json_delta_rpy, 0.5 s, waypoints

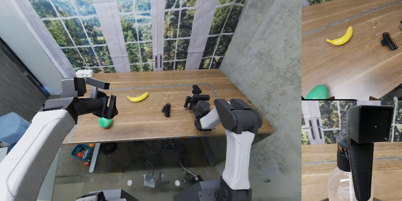R 541 -283 45, 99 -11 -4, -11 -99 0, 74. L 346 218 212, 67 -40 -63, -49 -87 4, 60. Camera -3 49 637, 69 -5 -72, -7 -100 0

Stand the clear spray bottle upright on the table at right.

{"right": {"position": {"x": -77.8, "y": 6.2, "z": 3.1}, "rotation": {"roll": 1.2, "pitch": 15.5, "yaw": -0.2}}, "left": {"position": {"x": -0.4, "y": 0.4, "z": -0.1}, "rotation": {"roll": -0.3, "pitch": -0.3, "yaw": -0.2}}}
